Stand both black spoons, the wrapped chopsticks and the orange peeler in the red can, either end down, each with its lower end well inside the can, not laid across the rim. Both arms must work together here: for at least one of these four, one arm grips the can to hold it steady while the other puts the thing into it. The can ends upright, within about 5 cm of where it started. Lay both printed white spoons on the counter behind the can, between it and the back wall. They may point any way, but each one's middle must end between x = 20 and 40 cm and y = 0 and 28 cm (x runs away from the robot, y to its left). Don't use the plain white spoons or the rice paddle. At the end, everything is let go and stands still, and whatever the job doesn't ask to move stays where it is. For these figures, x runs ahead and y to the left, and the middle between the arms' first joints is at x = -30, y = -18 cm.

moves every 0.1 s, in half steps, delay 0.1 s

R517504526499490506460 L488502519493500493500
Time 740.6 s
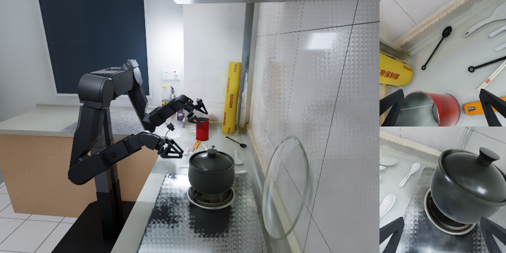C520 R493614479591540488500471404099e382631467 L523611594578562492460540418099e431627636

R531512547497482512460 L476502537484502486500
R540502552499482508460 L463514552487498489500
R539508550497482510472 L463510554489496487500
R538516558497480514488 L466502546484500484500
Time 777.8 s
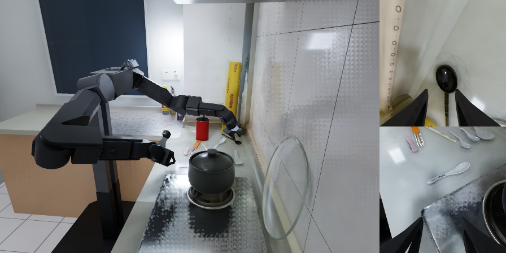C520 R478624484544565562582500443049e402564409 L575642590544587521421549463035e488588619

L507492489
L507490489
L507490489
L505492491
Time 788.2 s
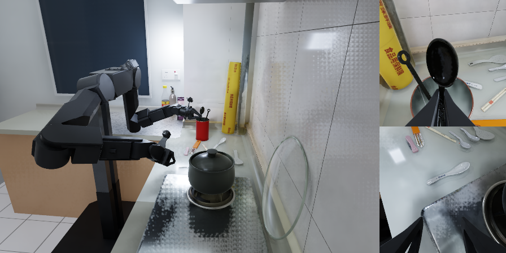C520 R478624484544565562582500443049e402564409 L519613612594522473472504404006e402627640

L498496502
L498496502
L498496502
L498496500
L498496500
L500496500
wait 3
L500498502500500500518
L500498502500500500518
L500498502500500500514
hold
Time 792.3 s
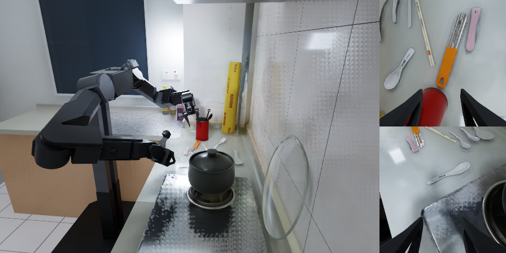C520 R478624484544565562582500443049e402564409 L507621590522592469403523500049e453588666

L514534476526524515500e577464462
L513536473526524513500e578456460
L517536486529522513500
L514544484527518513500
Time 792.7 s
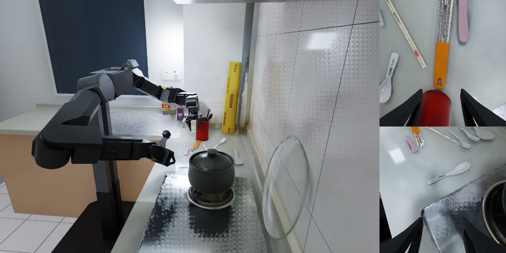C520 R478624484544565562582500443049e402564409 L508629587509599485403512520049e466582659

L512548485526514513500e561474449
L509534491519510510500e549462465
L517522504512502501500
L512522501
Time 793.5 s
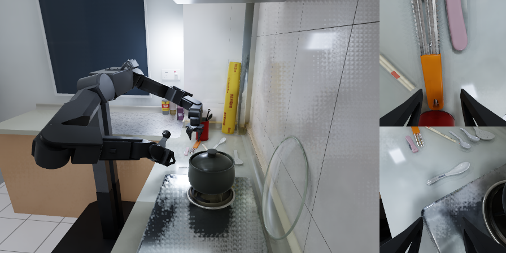C520 R478624484544565562582500443049e402564409 L507643583499600499405499531049e478577650

L515508509
L511512509e514474497
L507510507e516470496
L512500515508500497500
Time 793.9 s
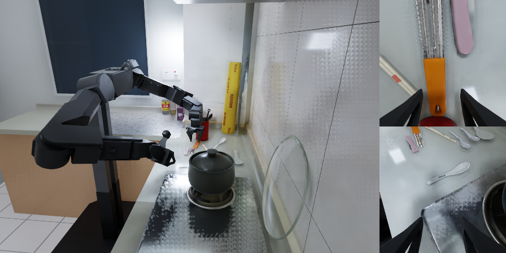C520 R478624484544565562582500443049e402564409 L508645583499600498405499531049e478576650

L515492511
L513494509
L513494509
L513494509
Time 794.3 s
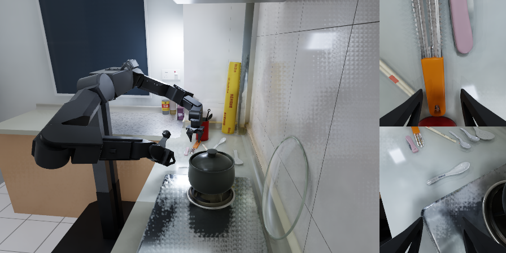C520 R478624484544565562582500443049e402564409 L508645583499600499405499531049e479574649

L511496509
L505498508
L503500506
L502500504
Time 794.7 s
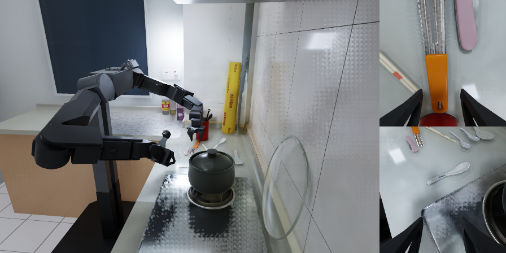C520 R478624484544565562582500443049e402564409 L509645584500600500405500531049e480574649

L502500504
hold
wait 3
L500506500
L502512500500498500500
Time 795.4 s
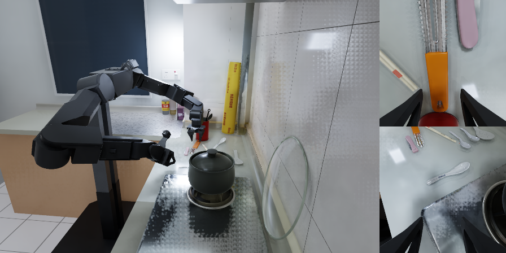C520 R478624484544565562582500443049e402564409 L510645584500600500405500531049e480573649

L498516498
L496520496500496502500
L493520493e505500491
L489526493498498504500e505502491
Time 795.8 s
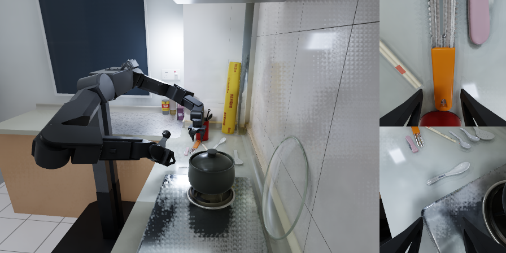C520 R478624484544565562582500443049e402564409 L511646585502600500404502527049e480573649

L492524497
L501512492500498500500
L497512490
L493516487
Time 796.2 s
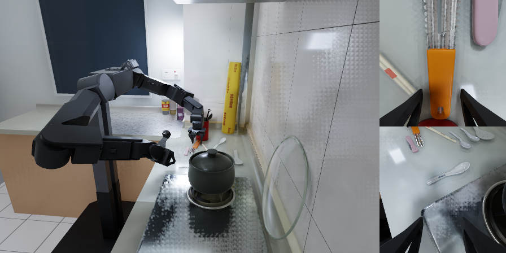C520 R478624484544565562582500443049e402564409 L511650586501600501403501525049e480573649

L492516485
L490520485
L486524481496504504500
L482528482497502506500
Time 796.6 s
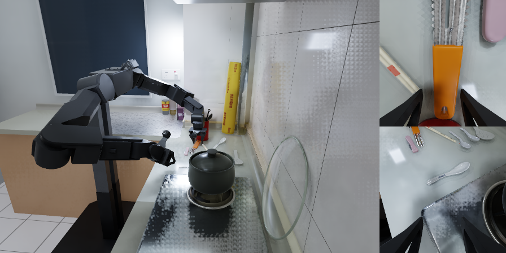C520 R478624484544565562582500443049e402564409 L513651587503600501403502525049e480574649

L482526484499502506500
L500500500500500500500
hold
L498502496
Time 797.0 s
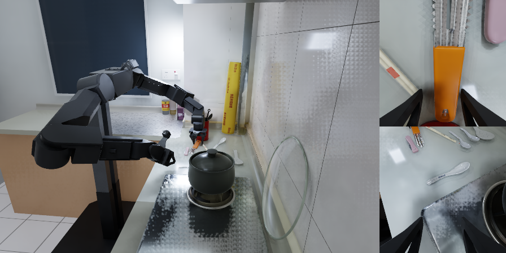C520 R478624484544565562582500443049e402564409 L513651587502600501403502525049e480574648

L495506494
L491508491498502504500
L489514489498502504500
L486516485497502506500
L489516487497502506500
L486518483
L484522482
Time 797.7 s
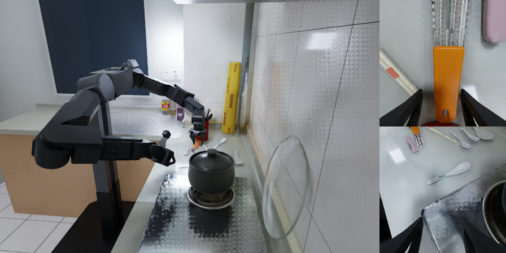C520 R478624484544565562582500443049e402564409 L513651587501600500403501525049e480574648

L500500500500500500500
L500500500
L498502496
L495504494
L489502495
L484500498
L481502496498502502460
L483504496498502502460
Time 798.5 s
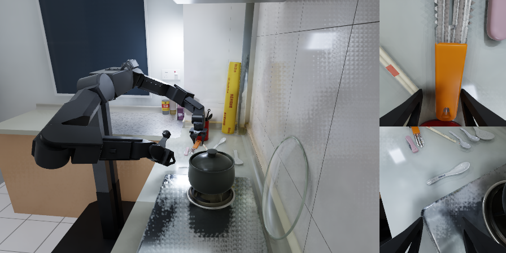C520 R478624484544565562582500443049e402564409 L513651588502600501403502524042e480574649

L471474469496504502467
L454446448496504502474
L436444460493512489474
L432450485492516477474
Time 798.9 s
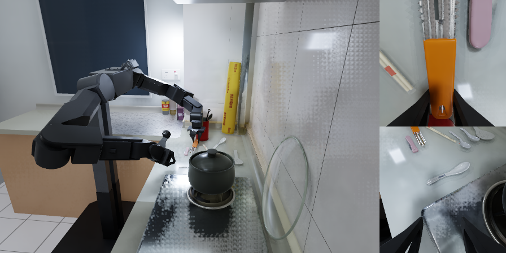C520 R478624484544565562582500443050e402564409 L509646585503600502403502523028e479573650

L428466501494514484490
L426470508496520482490e468482543
L431466513499526474490e465476546
L435452531507528475490
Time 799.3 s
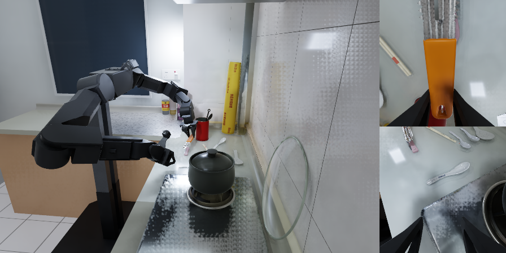C520 R478624484544565562582500443050e402564409 L501639588521598501407520531028e473570659

L458440522507528475490
L475434515509530473490
L486432520511528473490
L492434521511528475490
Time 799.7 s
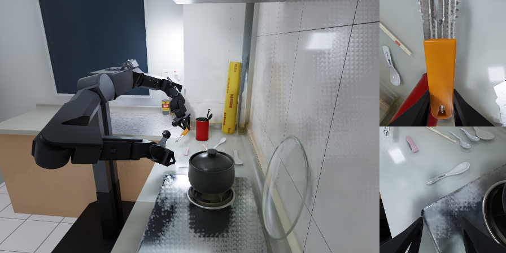C520 R478624484544565562582500443050e402564409 L496628596540591505419533548028e467563667

L498432520513528474490
L508432521513526474490e484450520
L516430520515526474490e484450518
L520432522517524474490
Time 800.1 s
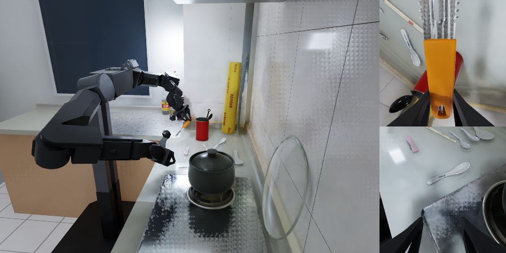C520 R478624484544565562582500443050e402564409 L500615602558581507436540565028e463555671

L522436518517524474490
L524434516518522476490
L533426513517522474490
L535426510519522474490
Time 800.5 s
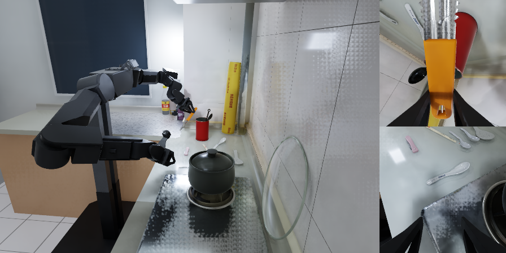C520 R478624484544565562582500443050e402564409 L507603609573568509454538580028e460548674

L531428509519520474490
L528430503521518474490
L526432501521518474490
L527436493523518473490
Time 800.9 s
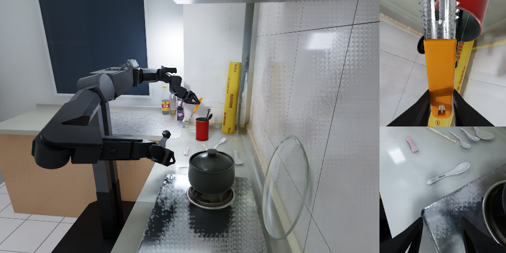C520 R478624484544565562582500443050e402564409 L516589613585551511471530591028e458543675

L519444492526516477490
L518454484526518477490e518462484
L514464478526516481490e522456480
L513476474528518481490
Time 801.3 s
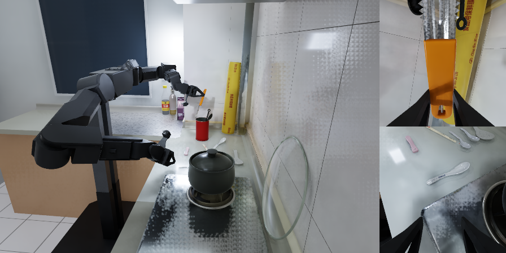C520 R478624484544565562582500443050e402564409 L523577616594532513481517597028e458538674

L511490471526518481490
L496524476519514490490
L489544475514512497490
L485566475506510501490e530520481
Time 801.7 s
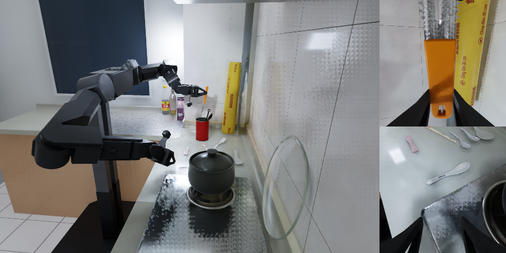C520 R478624484544565562582500443050e402564409 L526574616598515511489502599028e462535671

L481592476501508508490e532534481
L486570485503504510490
L489568491501502508490
L491570487
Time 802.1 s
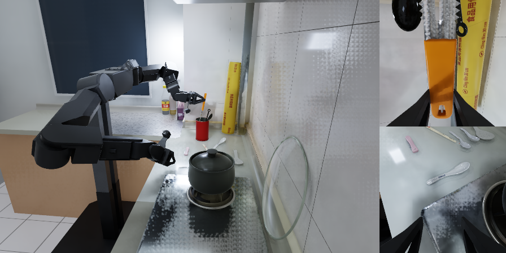C520 R478624484544565562582500443050e402564409 L524585614599515508492501600028e465539669

L487586487501502508490
L487582487503502506490
L488570485e524536479
L489568487501502508490e520532482
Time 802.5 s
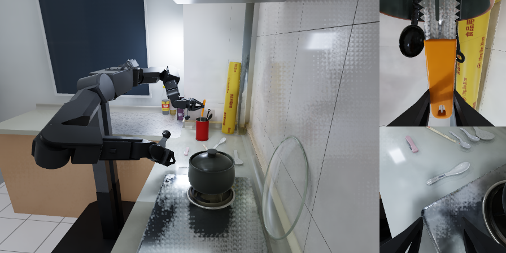C520 R478624484544565562582500443050e402564409 L523596614599513508492501600028e468546668

L491558487501502508490
L491540489
L492534485
L492530485
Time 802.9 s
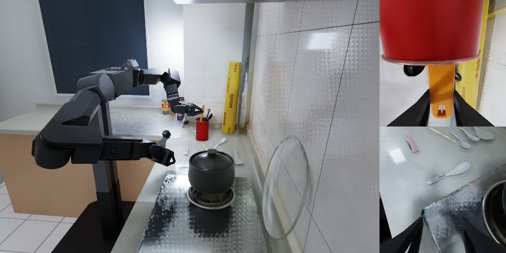C520 R478624484544565562582500443050e402564409 L522604614598515509491500600028e469550666

L492536485498504504490
L491534487500504504490
L491532487501504506490
L490532485499504506490e502530496
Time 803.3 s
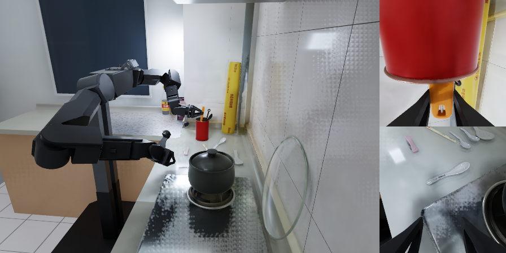C520 R478624484544565562582500443050e402564409 L521607614599514508491500600028e470552666

L492530485e500534496
L491526489
L495512490
L497508488
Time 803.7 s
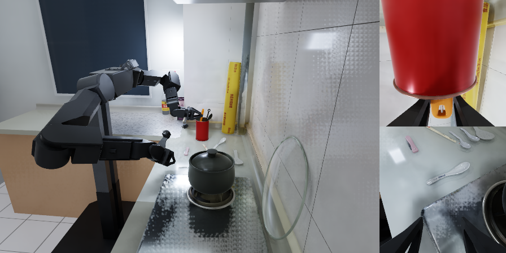C520 R478624484544565562582500443050e402564409 L520610613598516507492500600028e469555666

L497508488
L497508488
L497508488
L497508488
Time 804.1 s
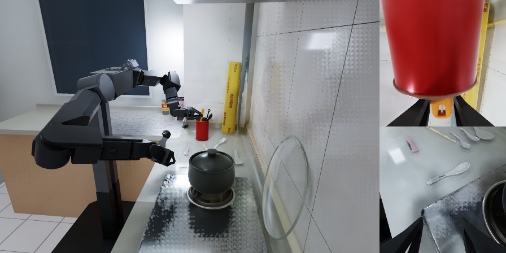C520 R478624484544565562582500443050e402564409 L520611613598516507492500600028e469555666

L497506492
L498502496
hold
hold
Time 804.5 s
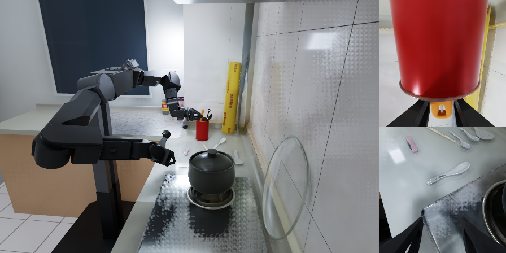C520 R478624484544565562582500443050e402564409 L520611612598517507493501600028e470556665

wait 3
L500502498500500500519
L500502500500500500519
L500500500500500500516
hold
hold
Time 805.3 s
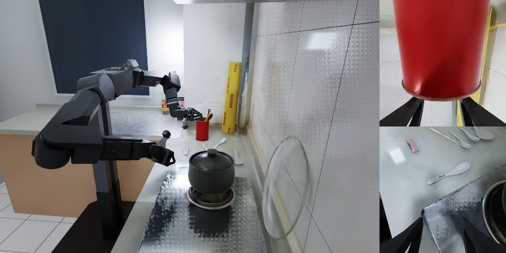C520 R478624484544565562582500443050e402564409 L520611612598517506493501600044e470556665

hold
hold
L468480499
L438458498
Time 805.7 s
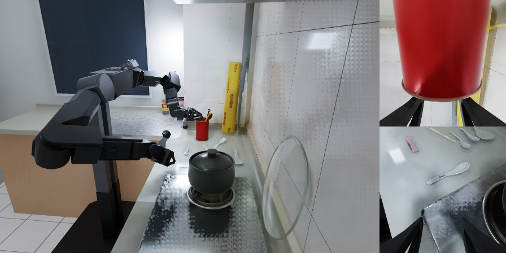C520 R478624484544565562582500443050e402564409 L520611612598516508492499600044e470557666

L419466476493506507500
L419482470491508511500
L428490467493508511500
L443508456491510515500e490550497
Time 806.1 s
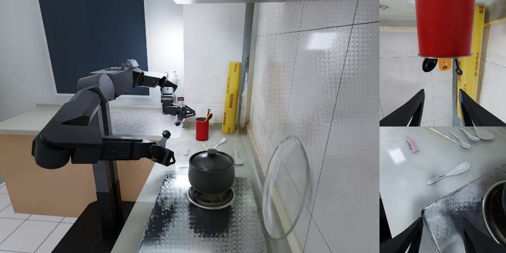C520 R478624484544565562582500443050e402564409 L507606609598520507493500600044e467560667

L458522442488512517500e501558486
L459532430486514518500
L473516454491510511500
L479518456493508511500
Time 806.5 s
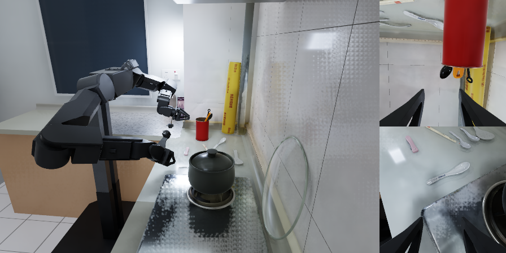C520 R478624484544565562582500443050e402564409 L499611600595531500499505600044e467570665

L480524444493510515500
L478536426492512519500
L488522457495506511500
L498520460497504510500
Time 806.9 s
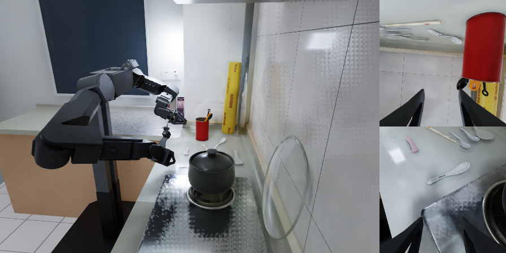C520 R478624484544565562582500443050e402564409 L494616589591541491505509599044e471577658

L499526448498508516500
L498530426494510517500
L501516456497506508500
L504512457499504510500e540484458
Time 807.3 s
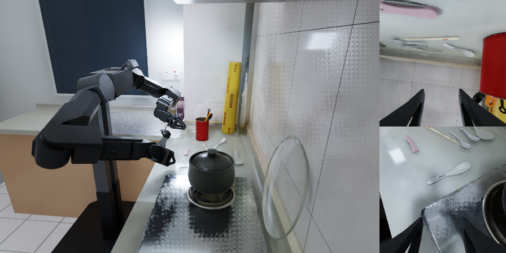C520 R478624484544565562582500443050e402564409 L493621578585550485510513599044e475582650

L506512445501506514500e552472442
L520508424501512512500
L517502454499506508500
L514500458501504508500e539464454
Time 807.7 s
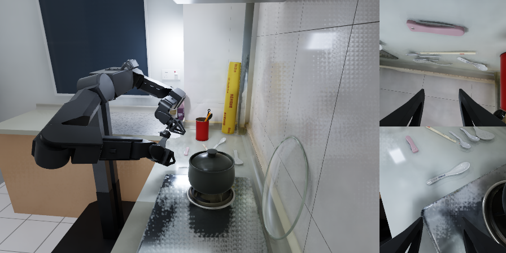C520 R478624484544565562582500443050e402564409 L492625567577560480513515598044e483580640

L512502442501506514500e550450437
L522496421503512512500
L517498452503506506500
L514498458503504506500
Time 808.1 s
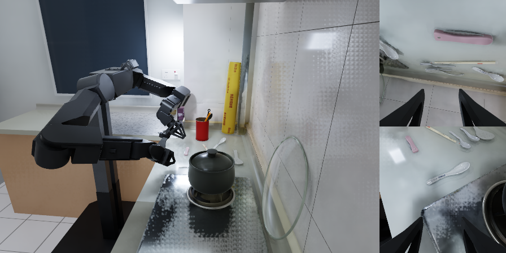C520 R478624484544565562582500443050e402564409 L492626556569569477517516597044e491574628

L512500444503506514500e537438434
L516492420502506516500e545422413
L526484455506506501500
L518496458505502506500
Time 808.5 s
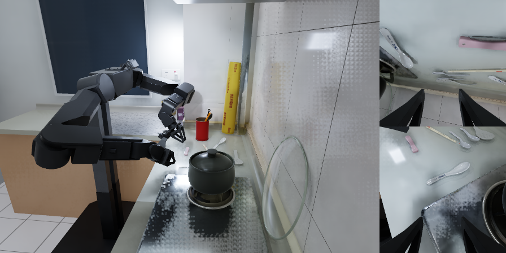C520 R478624484544565562582500443050e402564409 L493627544560576475520517597044e496566616

L504506445506504517500e518454436
L510496423504504516500e519440414
L521484454504504502500
L518498460505500508500
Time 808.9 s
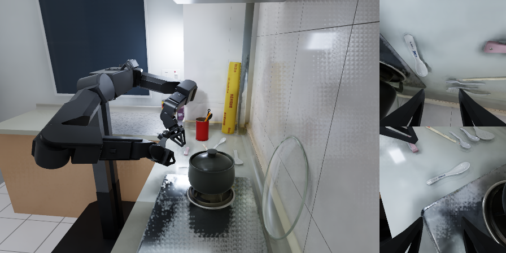C520 R478624484544565562582500443050e402564409 L492627532549583475521517596044e499560604

L505510449510500517500
L512502424507502513500e503456411
L517494448503500506500e502450438
L531508469508498499500
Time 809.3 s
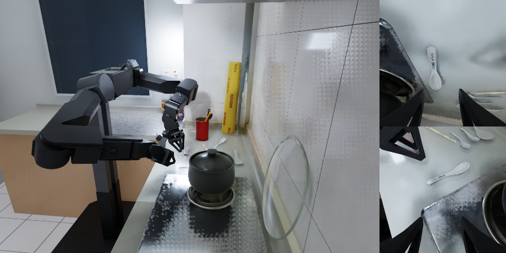C520 R478624484544565562582500443050e402564409 L490630521536590477521516596044e500556592

L517532472509498509500
L512534461507500507500
L505526469505500506500
L511530489
